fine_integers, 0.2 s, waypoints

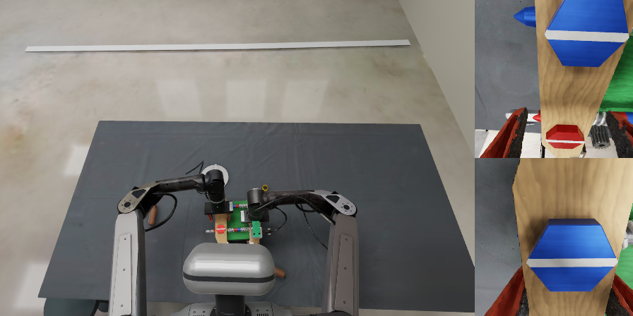R 382 -78 116, -1 0 -100, -4 100 0, 46. L 377 60 147, -27 -3 -96, 5 -100 1, 60. Camera 52 -24 1212, 50 1 -87, -1 -100 -2
38227,-7844,11575,566,-31320,47,4590,37677,6018,14705,30927,819,-4238,6015

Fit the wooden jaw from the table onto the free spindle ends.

38179,-7846,11602,559,-31276,44,0,37189,7522,16705,30605,1392,-4601,6182
